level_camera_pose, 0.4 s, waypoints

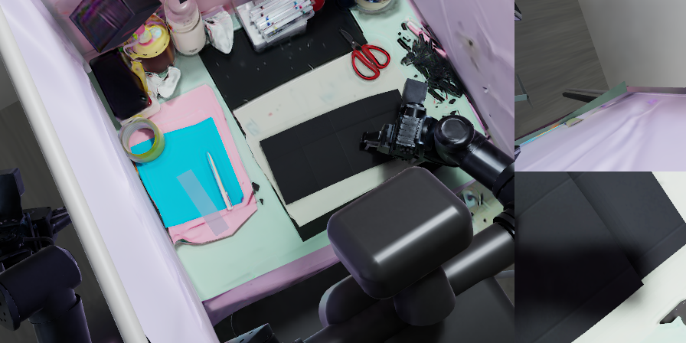R 308 1471 345, -2 100 -2, 96 1 -29, 103. L -394 1174 179, -7 82 57, 99 -1 12, 107. Camera 1462, 0 98 20, 100 0 0
R577868336498600498596501471103 L401793295493582557599499512107

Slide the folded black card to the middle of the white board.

R578868343499600498598501480100
